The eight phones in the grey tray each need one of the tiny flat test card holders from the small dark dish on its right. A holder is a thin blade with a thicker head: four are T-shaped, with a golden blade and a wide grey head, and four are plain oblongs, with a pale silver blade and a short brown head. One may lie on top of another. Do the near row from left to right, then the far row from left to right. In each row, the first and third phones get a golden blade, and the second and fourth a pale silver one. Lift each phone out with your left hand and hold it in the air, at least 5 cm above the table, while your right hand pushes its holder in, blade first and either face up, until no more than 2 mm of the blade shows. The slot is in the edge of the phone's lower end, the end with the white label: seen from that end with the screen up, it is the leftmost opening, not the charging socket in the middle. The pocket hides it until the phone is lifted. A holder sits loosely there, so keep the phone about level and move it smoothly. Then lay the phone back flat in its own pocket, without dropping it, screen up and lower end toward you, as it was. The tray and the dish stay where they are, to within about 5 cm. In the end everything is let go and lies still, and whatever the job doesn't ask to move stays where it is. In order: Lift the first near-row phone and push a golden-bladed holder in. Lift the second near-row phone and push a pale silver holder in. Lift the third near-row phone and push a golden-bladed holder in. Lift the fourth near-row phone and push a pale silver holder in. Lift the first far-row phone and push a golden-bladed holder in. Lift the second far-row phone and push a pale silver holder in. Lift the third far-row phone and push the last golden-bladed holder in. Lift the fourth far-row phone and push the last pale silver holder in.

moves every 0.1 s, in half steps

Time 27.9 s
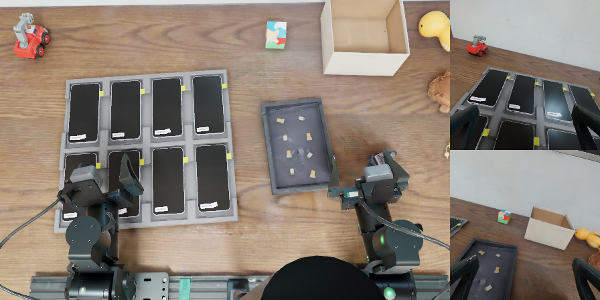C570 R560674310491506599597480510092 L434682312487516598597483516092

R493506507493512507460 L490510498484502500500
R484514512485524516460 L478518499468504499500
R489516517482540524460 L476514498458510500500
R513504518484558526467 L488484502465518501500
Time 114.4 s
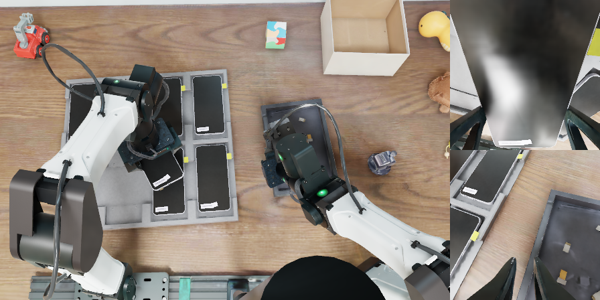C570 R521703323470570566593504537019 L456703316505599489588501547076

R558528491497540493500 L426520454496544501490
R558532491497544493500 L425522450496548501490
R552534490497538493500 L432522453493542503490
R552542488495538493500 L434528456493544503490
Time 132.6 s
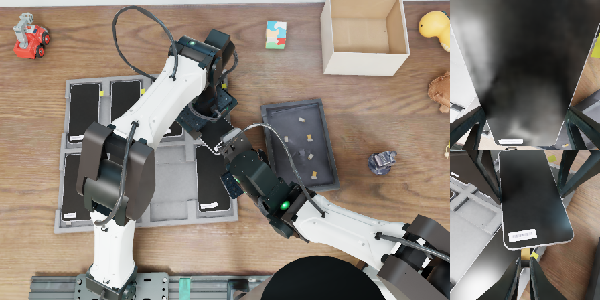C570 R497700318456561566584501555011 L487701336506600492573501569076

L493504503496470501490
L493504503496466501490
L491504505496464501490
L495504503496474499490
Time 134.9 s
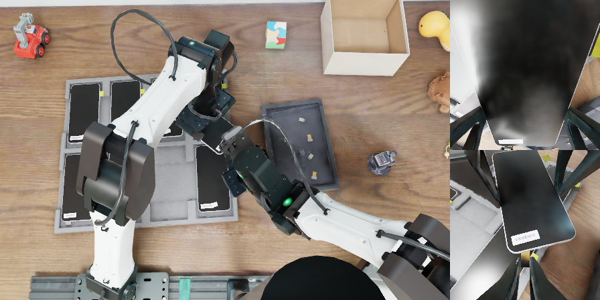C570 R497700319452562563581504558011 L487702336506599491564503577076

R502498502501470496490 L504500501500502500490
R499498504501470494490 L504498503
R499498506499472492490 L504498503
R497496508500474490490 L504498503
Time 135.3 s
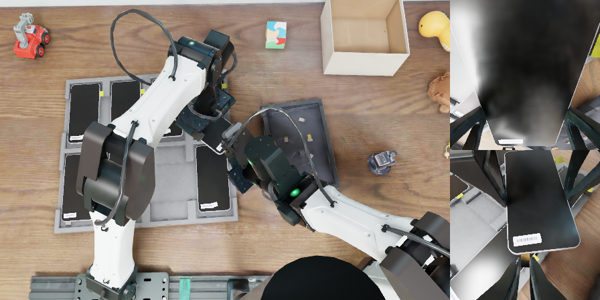C570 R497699319444563554572505569011 L487702336506599491564503577076

R497496510502478490490 L504498503
R494498511503484492490 L502498502
R492498513503490494490 L501498504
R490498513503494496490 L501498504
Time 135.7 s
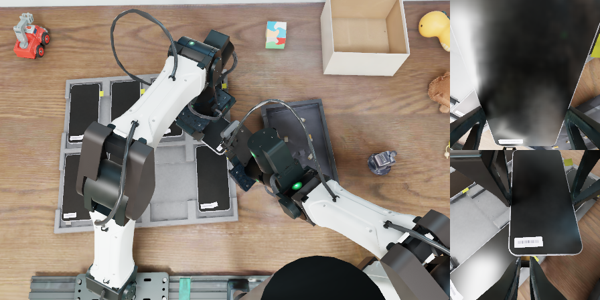C570 R497699320442564550567503574011 L487702336506599491564503577076

R492498515 L501498504
R494498513 L501498504
R494498513 L503498505
R496498514 L503498505
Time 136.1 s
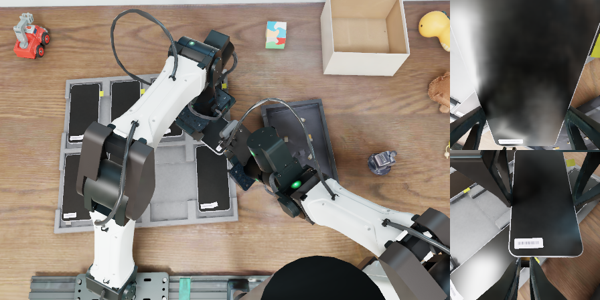C570 R496699320441564549566504575011 L487702336506599491565503576076

R496498514 L503498505
R496498514 L503498505
R496498512 L504498503
R498498510
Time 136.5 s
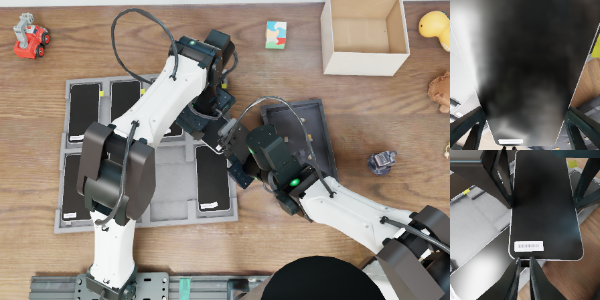C570 R496699321441564549566503575011 L487701336505600492565503576076

R501500506
R501500504
R501500504
R501498504
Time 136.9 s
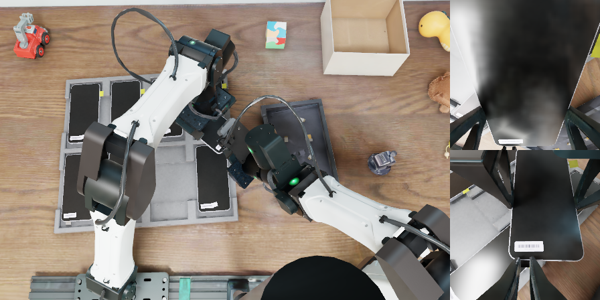C570 R496699321441564549566503575011 L486701336505600492565503576076

R501498504
R501498504
R501498504
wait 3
R502500500500502500516
R500500500500500500516
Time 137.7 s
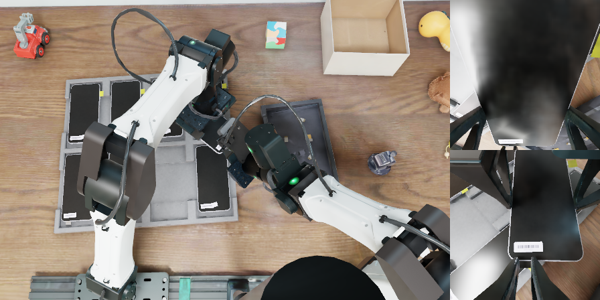C570 R496699321442565550567502575019 L487701336505600492565503576076

R505500495502500502512
R502502484501496504500
R512502477
R519502470
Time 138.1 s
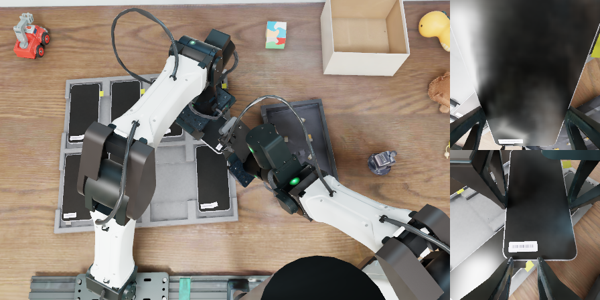C570 R497699322443564551567501574025 L487701336505600492565503576076

R519502470
R514512472496496501500
R512520475494496499500 L491500503
R512526475492494499500 L491500505
R512532475490494497500 L491500505
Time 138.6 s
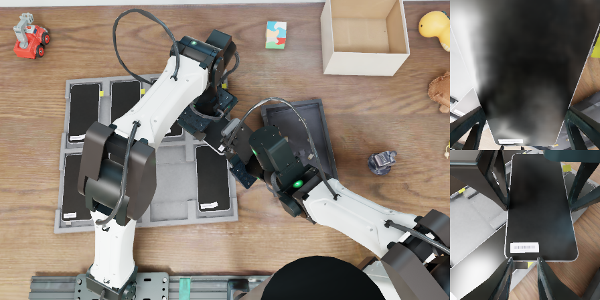C570 R498699321442563552567500574025 L488701336507599491565502576076

R512538475491494495500 L491500505
R512542475489494494500 L491500505
R512542475489496494500 L491500505
R514540474489496494500 L493500503
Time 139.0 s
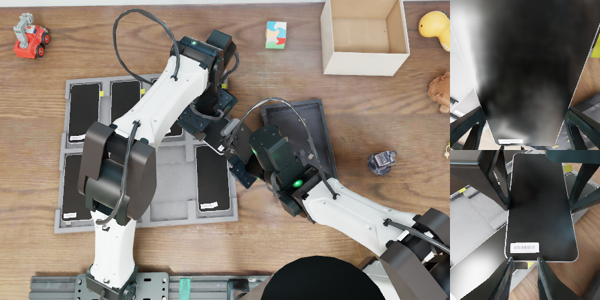C570 R497699321442563551566500575025 L488702336506599491565503576076

R514540474489496494500 L493500503
R514538474489496494500 L493500503
R514538474489496494500 L493500503
R514538474489496494500 L493500503
R514538474489496494500 L493500503
R513534478491498495500 L493500503
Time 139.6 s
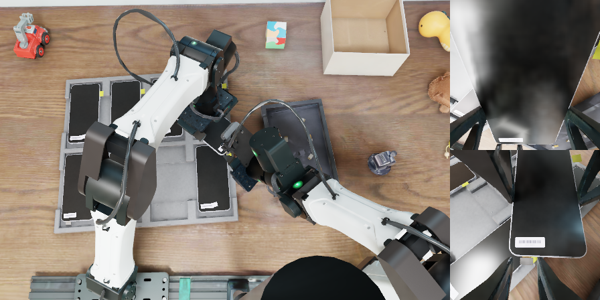C570 R498701319441565548565502576025 L488702336507599491565503576076

R512522488495500495500 L493498503
R506498503 L489500504503504505490
R500486510506504501500 L489500506503504507490
R502486510506504501500 L489500504503502507490
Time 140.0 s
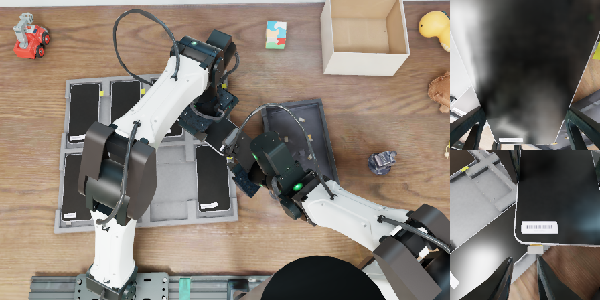C570 R499705316442569544563504577025 L489701336508599490564502576076

R502486510506504501500 L491500505503502505490
R500486510506504501500 L490502502503502505490
R500486510504504503500 L492502501
R501486508 L492502499
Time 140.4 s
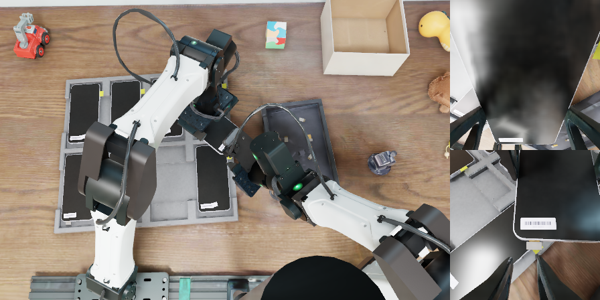C570 R499706317443569545564503577025 L488701336507599491565502576076

R499486508 L494500497
R497488506 L496500497
R497494504 L497500495
R497494504 L499502496
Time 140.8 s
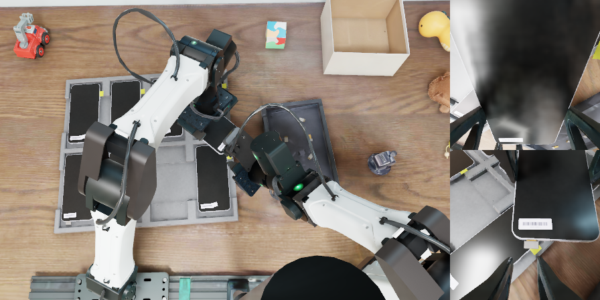C570 R499705317443568546564503577025 L488701336506599492565502576076

R497496504 L499500496
R497496504 L499500496
R498496502 L499500496
R498496502
R498496502
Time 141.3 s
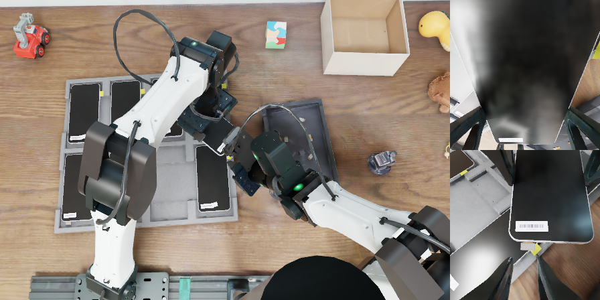C570 R499704317442568546565503576025 L487702336506599491565503576076

R498496502 L500496500
R498496502 L500496500
R498496502
R498496502
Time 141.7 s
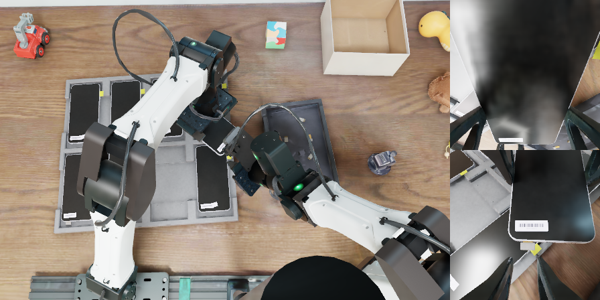C570 R499704317442568546565503576025 L487701336506599491565503576076

R498496502
hold
hold
hold
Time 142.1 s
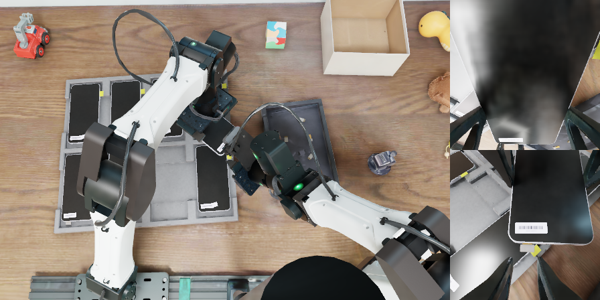C570 R499704317442567546565503576025 L487702336506599491565503576076

hold
hold
R500502502500500498475
R499502504500502498475
R497502504500502498493
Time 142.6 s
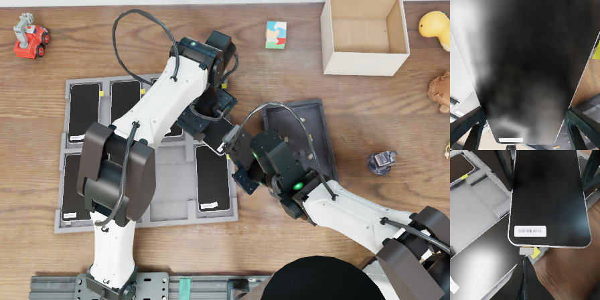C570 R498703318442567547565503576000 L487702336506599491565503576076

R495506503
R495508503
R495510503
R493510505
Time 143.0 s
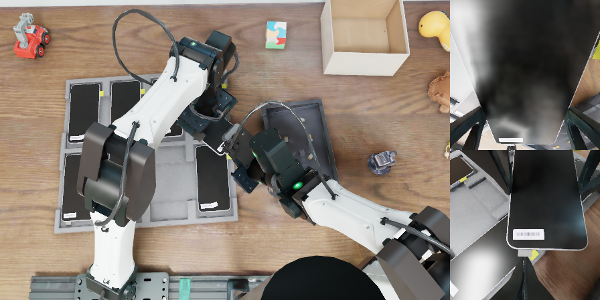C570 R498702319442566548565502576000 L487702336506599492565502576076

R491510505
R491512505
R493512503
R495512503
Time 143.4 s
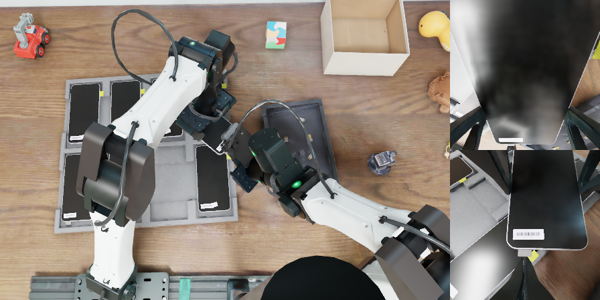C570 R498702319442567548565502576000 L487701336506600492565502576076

R495510503
R495512503
R496510501
R498508500 L504500499
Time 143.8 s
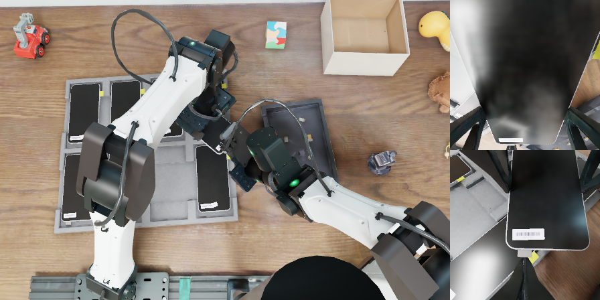C570 R497703320443567547566502576000 L487702336505600493565502576076

R498504498 L504500499
L506500499
L504500499
L504500499
L504500499
L504500499
hold
R518498489500498500520
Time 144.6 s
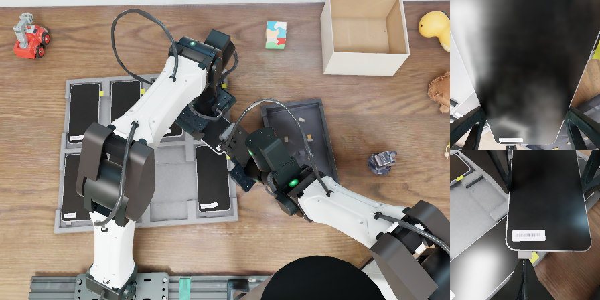C570 R497704319443568547565502576003 L487701336506600493565502576076

R536492479500498500520
R566490478500492498513 L492502487498510500490
R590486479501488496500 L478506474498518502490
R586496479499484494500 L468506471497522504490
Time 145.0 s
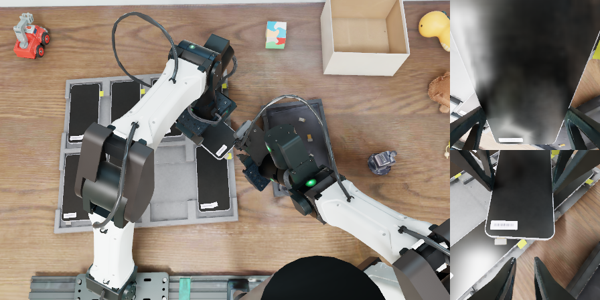C570 R506700319444568547566502575019 L487703332507599488568504573076

R572510493499478494500 L461500474502526502490
R565518512499474496500 L457498475504530501490
R567524526497472495500 L454500471504534501490
R538516516498474498500 L460498484506524501490
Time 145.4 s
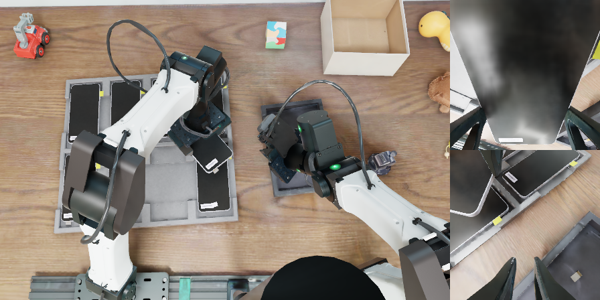C570 R518703323444571543563502578019 L483703326507599485577504563076

R531502525504472501500 L460500484504526503490
R540500532502472502500 L457504479504528503490
R556506547500474500500 L450506472504532503490
R536502528504476503500 L458504484504524503490
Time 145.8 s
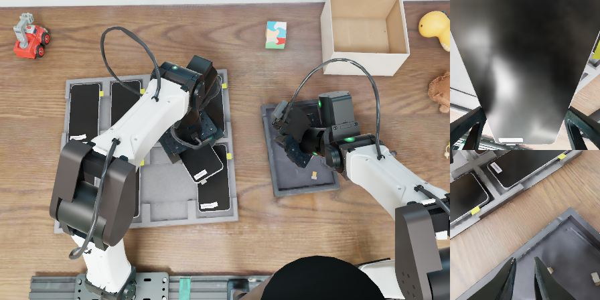C570 R527705331442573536555503583019 L478704320506598483586503551076

R532500529506474503500 L458502485504526503490
R540502532504474503500 L457506479504528503490
R556506547504474501500 L450508470504532503490
R538502530506478503500 L458504484504524503490
